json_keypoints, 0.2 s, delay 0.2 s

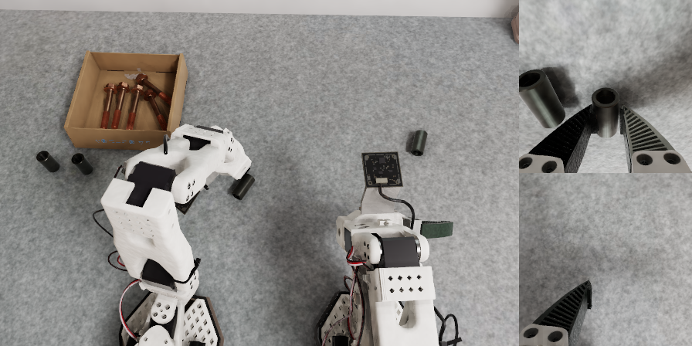R 119 -118 45, 48 3 -88, 2 -100 -2, 111. L 226 63 17, 32 -8 -95, 60 79 13, 17. Camera -64 5 566, 44 2 -90, 1 -100 -2
{"right": {"points": [61.3, -121.2, 150.1, 118.0, -52.3, 46.6, 120.3, -183.2, 43.5]}, "left": {"points": [188.4, 73.5, 130.3, 237.4, 77.9, 19.3, 215.1, 48.8, 14.5]}}

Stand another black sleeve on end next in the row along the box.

{"left": {"points": [174.1, 91.6, 168.0, 231.1, 89.5, 61.9, 214.6, 75.1, 55.7]}}
